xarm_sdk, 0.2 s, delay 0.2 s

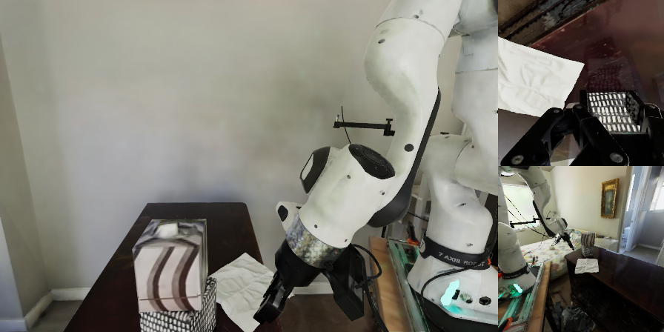R 375 299 122, 39 -5 -92, 3 100 -4, 49. Camera 282 672 507, 34 -90 -26, -93 -37 5
arm.set_servo_cartesian([375.3, 298.9, 122.5, -177.7, 23.2, 179.2])
arm.set_gripper_position(467)

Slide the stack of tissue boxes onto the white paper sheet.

arm.set_servo_cartesian([423.6, 320.8, 88.1, -179.6, 26.9, 183.7])
arm.set_gripper_position(468)
